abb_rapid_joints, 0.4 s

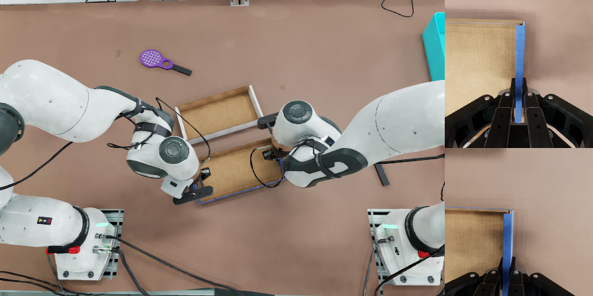R joints 66 18 -8 -143 7 160 35, 249 -131 22, 0 0 -100, 30 -96 0, 10. L joints -4 19 -51 -154 47 160 63, 160 166 23, 0 -1 -100, -30 95 0, 10. Camera -65 22 1036, 33 4 -94, 1 -100 -4
T_ROB_R: MoveAbsJ [65.7,17.6,-7.7,-142.9,6.5,160.3,35.1], vmax, fine, tool0;
T_ROB_R: g_MoveTo 9.7;
T_ROB_L: MoveAbsJ [-4.4,18.7,-51.0,-153.9,46.9,160.5,63.2], vmax, fine, tool0;
T_ROB_L: g_MoveTo 9.8;

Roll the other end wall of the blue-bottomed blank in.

T_ROB_R: MoveAbsJ [65.5,17.8,-7.3,-142.8,6.4,160.4,35.3], vmax, fine, tool0;
T_ROB_R: g_MoveTo 39.9;
T_ROB_L: MoveAbsJ [-4.5,18.8,-50.7,-153.9,47.2,160.5,63.0], vmax, fine, tool0;
T_ROB_L: g_MoveTo 39.8;
